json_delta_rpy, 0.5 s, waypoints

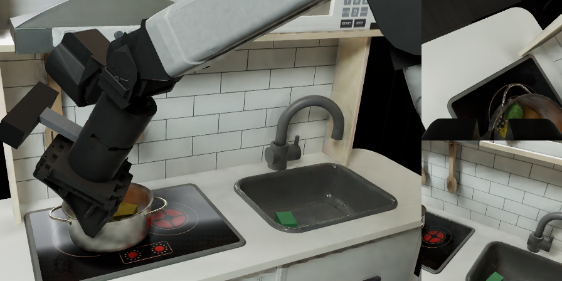R 392 254 51, 39 37 -84, 85 -50 17, 5. Camera -120 342 384, 83 -40 -38, -42 -91 4

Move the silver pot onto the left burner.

{"arm": {"position": {"x": 15.6, "y": 16.7, "z": -6.0}, "rotation": {"roll": 2.4, "pitch": -4.1, "yaw": -0.2}, "grip": 0.00}}
